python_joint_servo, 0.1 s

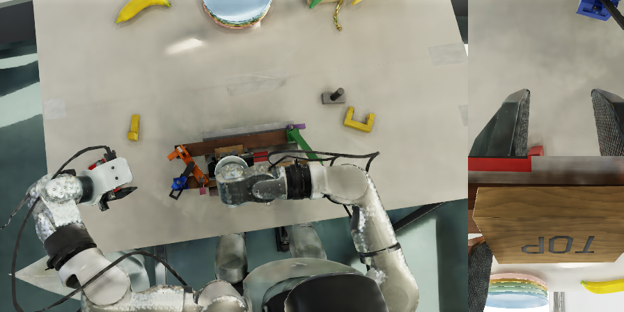R joints -103 -7 79 14 -29 -2 83, 295 99 124, 49 2 -87, -6 100 -1, 64. L joints -107 93 -131 41 -68 -23 -86, 250 314 163, 15 -48 -87, -96 -29 0, 31. Camera 176 101 833, 16 -2 -99, -10 -99 0
right.servo_j([-1.790, -0.124, 1.386, 0.237, -0.501, -0.027, 1.448])
right.gripper.move(0.064)
left.servo_j([-1.867, 1.622, -2.289, 0.723, -1.185, -0.400, -1.506])
left.gripper.move(0.031)

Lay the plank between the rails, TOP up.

right.servo_j([-1.851, -0.074, 1.459, 0.283, -0.451, 0.028, 1.395])
right.gripper.move(0.023)
left.gripper.move(0.032)
